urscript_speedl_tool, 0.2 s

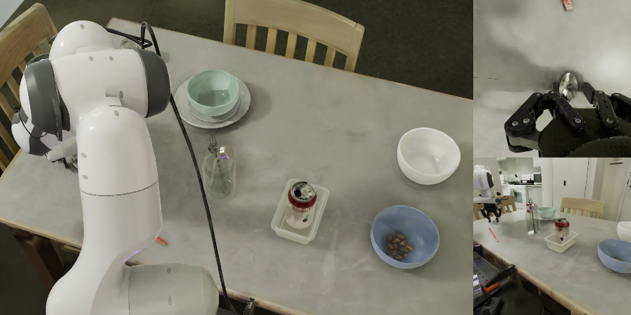R -405 1217 893, 0 100 0, -91 0 -41, 51. Camera 1227, 0 80 59, 100 0 0

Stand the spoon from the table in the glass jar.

speedl(in_tool([0.001, -0.002, -0.003, 0.00, -0.01, 0.00]), a=5)
rq_move(225)
